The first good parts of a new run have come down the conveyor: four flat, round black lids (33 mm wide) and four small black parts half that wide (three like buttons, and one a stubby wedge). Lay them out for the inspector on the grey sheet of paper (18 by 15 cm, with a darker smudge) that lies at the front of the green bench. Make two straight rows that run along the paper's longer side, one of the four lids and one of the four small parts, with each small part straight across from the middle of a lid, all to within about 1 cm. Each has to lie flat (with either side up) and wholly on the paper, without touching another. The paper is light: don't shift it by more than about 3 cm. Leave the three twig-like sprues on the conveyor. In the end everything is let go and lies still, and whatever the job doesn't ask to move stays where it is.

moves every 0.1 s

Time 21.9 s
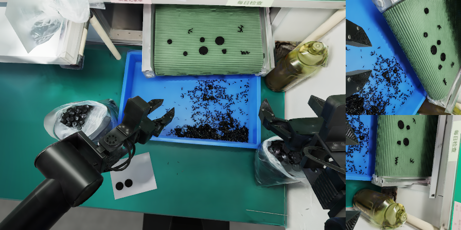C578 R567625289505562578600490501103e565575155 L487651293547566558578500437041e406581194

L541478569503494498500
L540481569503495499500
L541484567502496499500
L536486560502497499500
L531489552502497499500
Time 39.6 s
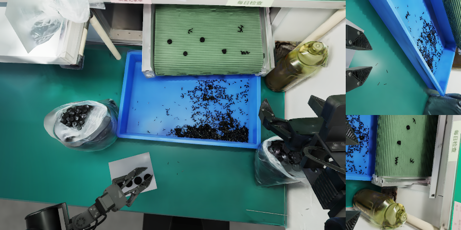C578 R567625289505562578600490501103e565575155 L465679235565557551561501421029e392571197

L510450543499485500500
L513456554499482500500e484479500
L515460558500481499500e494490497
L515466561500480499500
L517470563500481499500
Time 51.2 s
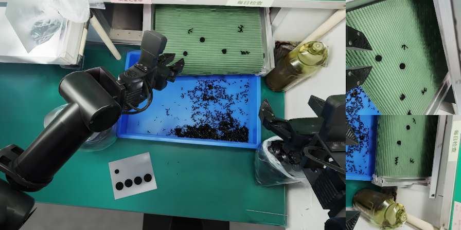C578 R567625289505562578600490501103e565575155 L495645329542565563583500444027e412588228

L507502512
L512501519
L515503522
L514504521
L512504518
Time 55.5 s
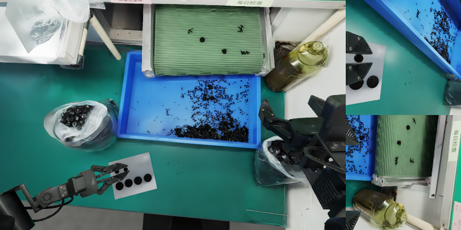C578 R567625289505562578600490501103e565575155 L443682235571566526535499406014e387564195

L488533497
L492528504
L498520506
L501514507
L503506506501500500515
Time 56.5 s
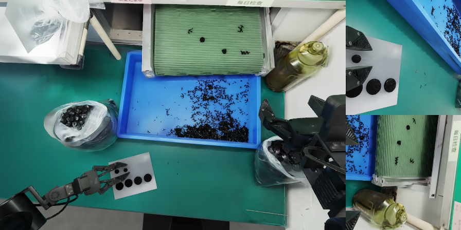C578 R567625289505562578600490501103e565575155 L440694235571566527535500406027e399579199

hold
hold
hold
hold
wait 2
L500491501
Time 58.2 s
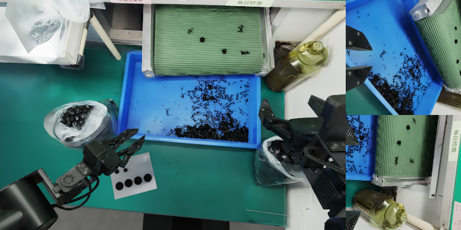C578 R567625289505562578600490501103e565575155 L463659270552563558574501433027e387559189

L544473559503482497500
L545475561504483496500
L546476562504484496500e552552503
L546479563503485497500e559553512
L547479565503486497500
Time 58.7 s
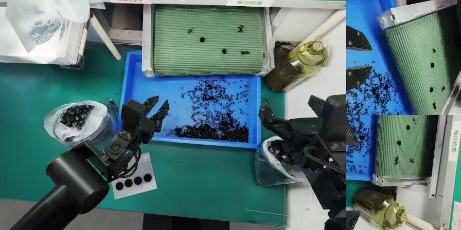C578 R567625289505562578600490501103e565575155 L483651298534560572590501457027e409581191

L547481565503488497500
L547483565503489497500
L547486564503491498500
L547488563503493498500
L541490556502494498500
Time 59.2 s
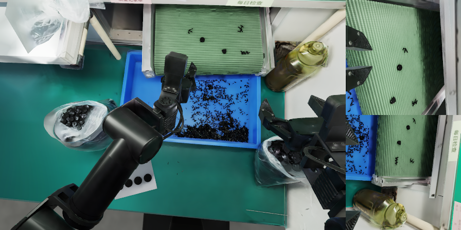C578 R567625289505562578600490501103e565575155 L504646327522557579596501473027e437596210

L536492548501496499500
L526495534501498499500e517500541
L519495524e504498534
L507498513
L503498505
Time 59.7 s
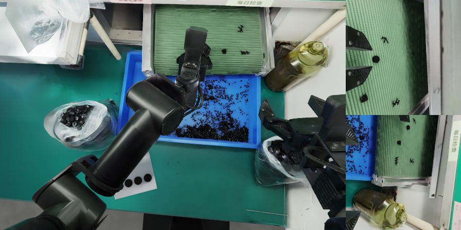C578 R567625289505562578600490501103e565575155 L513644340520556581597500476027e446596224

hold
hold
hold
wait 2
L501501507
L503502514
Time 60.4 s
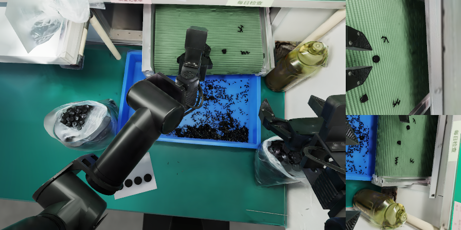C578 R567625289505562578600490501103e565575155 L514645341520556580597500476027e446596226

L506502522500501500500
L507502525500502500500e496494533
L505503524e493493533
L501504524502502502500
L502506516
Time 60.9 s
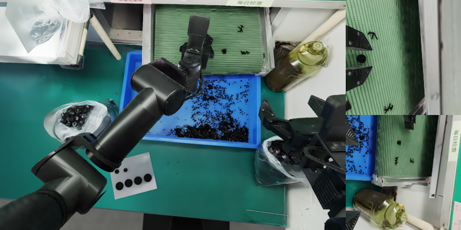C578 R567625289505562578600490501103e565575155 L516648351522556580596500474027e446593238

L502507510
L503505505e495495513
L502504502e491495513
L499501503
L499501502
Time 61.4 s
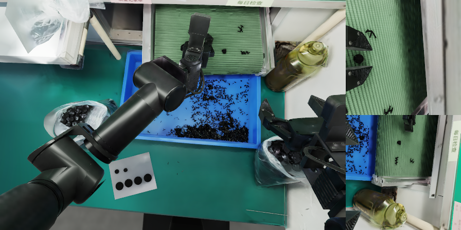C578 R567625289505562578600490501103e565575155 L517651353522556580596500473027e445592242

L500500501500500500482
L500500500500500500482e496498504
L500500499500500500486e496499504
L499501500500500500494
L500501500500500500494
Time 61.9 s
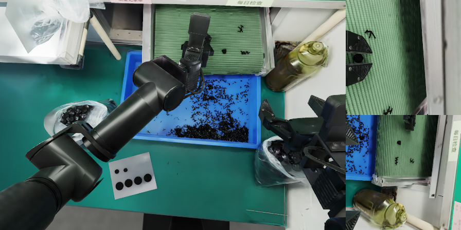C578 R567625289505562578600490501103e565575155 L517650354522556580596500473016e444592243

L501501499500500500494
hold
hold
hold
hold
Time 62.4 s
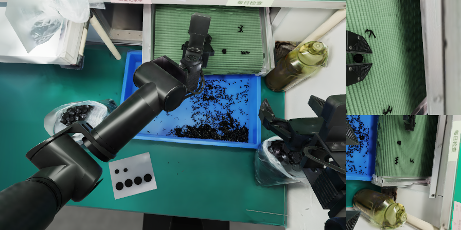C578 R567625289505562578600490501103e565575155 L517650354522556580596500473016e444592243

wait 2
L499492500500500500490
L499484499
L492473487501501500490
L484469474500502499490
L472481456500505500490e448501472
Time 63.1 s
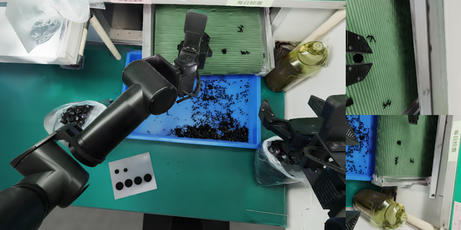C578 R567625289505562578600490501103e565575155 L513640346525556579596500471016e434592238

L464492444500506500490e439497462
L459505435499508501490
L461509433499508501490
L460512433499509501490
L461514433499510501490
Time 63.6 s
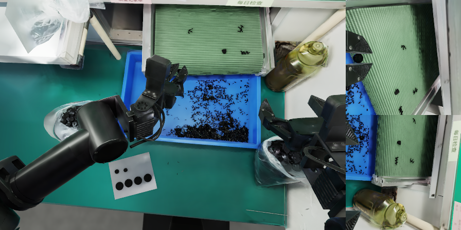C578 R567625289505562578600490501103e565575155 L495641316536556575590499457016e405584220

L460517434499511502490e451464457
L461519433499512502490e457460461
L461522432498512502490
L461524432497512502490
L461526434498513502490
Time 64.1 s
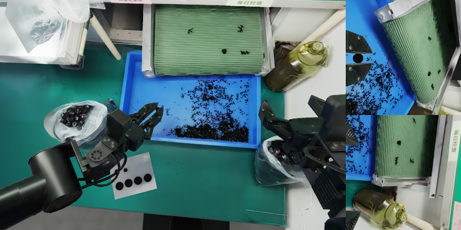C578 R567625289505562578600490501103e565575155 L477649285551556566579500439016e385565206

L462527434498513502490
L462531434498513503490e488476486
L464532435498514502490e495486484
L465537438498512502490
L466541442498511502490
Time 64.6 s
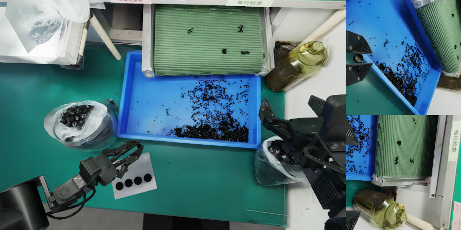C578 R567625289505562578600490501103e565575155 L459664255563558551563500422016e381557201

L473544451498509501490
L477546461499507501490
L486543476500505501490
L491541484501503501490
L497534494e536536495
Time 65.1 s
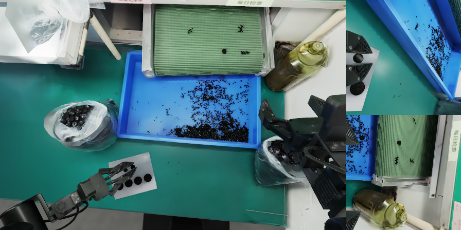C578 R567625289505562578600490501103e565575155 L449686238568560543554500416016e392571195

L499530498
L501520504
L502514505
L504506504500501499514
L504503503500501499513
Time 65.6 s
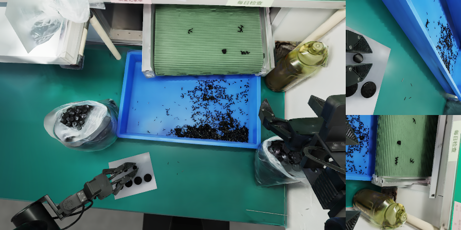C578 R567625289505562578600490501103e565575155 L449694237568560543554500416021e403581196

L502500503501500500510
L503499502
L503499500
hold
hold
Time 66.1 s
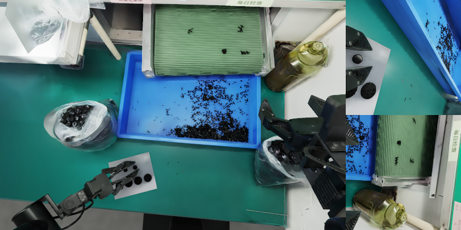C578 R567625289505562578600490501103e565575155 L449694238567560543554500416027e403581196

L502499501
L501499502
hold
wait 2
L500491500
L501483501
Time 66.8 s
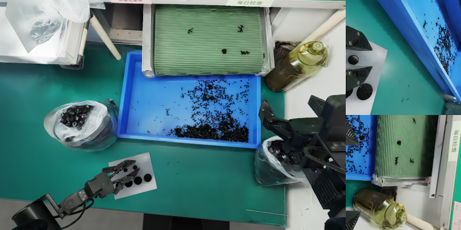C578 R567625289505562578600490501103e565575155 L450692239567560544554501416027e400578196

L506465505499498499500
L512452510499496500500
L525445519499494499500
L534448526499492499500
L541455535499490499500e488480498
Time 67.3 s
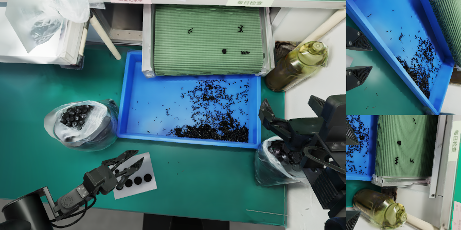C578 R567625289505562578600490501103e565575155 L460671251560561551564501423027e385561195

L544461539499490499500e498494495
L546465544500488499500
L548468547500488499500
L551470551500487499500
L552472554501487498500
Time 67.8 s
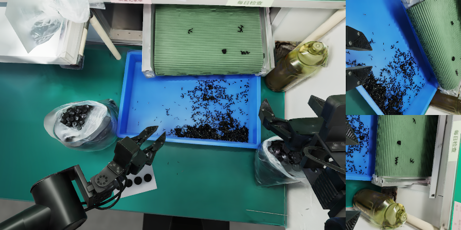C578 R567625289505562578600490501103e565575155 L481657272546564561579501439027e392568193

L553474555501487497500
L552476557501486498500e563551503
L554477558501485498500e575550508
L555478557501484497500
L555481557501484498500
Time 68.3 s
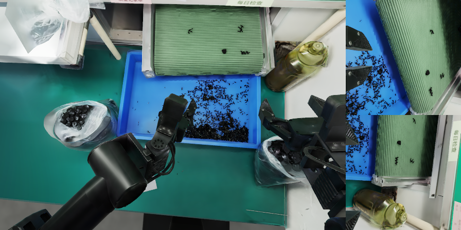C578 R567625289505562578600490501103e565575155 L505650297528565571592502461027e424590198

L555483556501484498500
L555485556501484497500
L554488554500483498500
L549490547500485498500e536500579
L542489545502488499500
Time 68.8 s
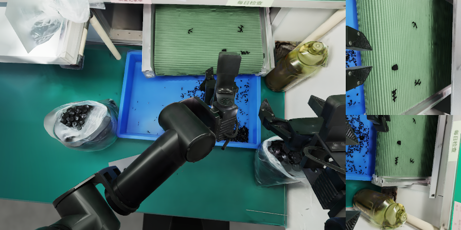C578 R567625289505562578600490501103e565575155 L529647320508566575600498491027e454596221

L526491537503492502500
L519492528503496502500e508484559
L510494516
L502495509
L500499502
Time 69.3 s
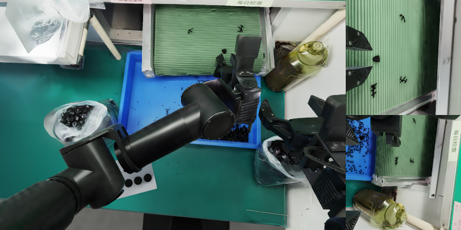C578 R567625289505562578600490501103e565575155 L535645329502564577600500497027e457591242

hold
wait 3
L500501507
L501502514
L501502521
L502502525
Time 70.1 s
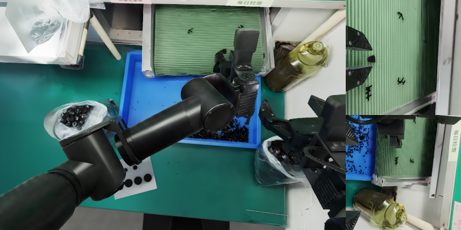C578 R567625289505562578600490501103e565575155 L535647334502565576600500497027e458589246

L501503524
L501503522
L501505515
L501505512
L501504507
